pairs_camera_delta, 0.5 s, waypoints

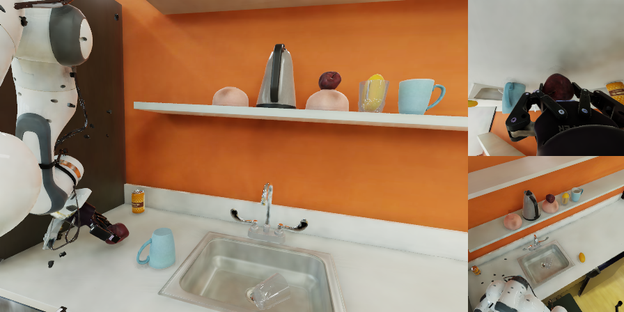R -413 275 798, 54 66 52, -56 -17 81, 72. Camera 576, 5 -99 -16

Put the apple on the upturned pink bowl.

position x=+96 y=-202 z=-16 rotation rx=-11.1 ry=+2.4 rz=-5.9 grip=-40
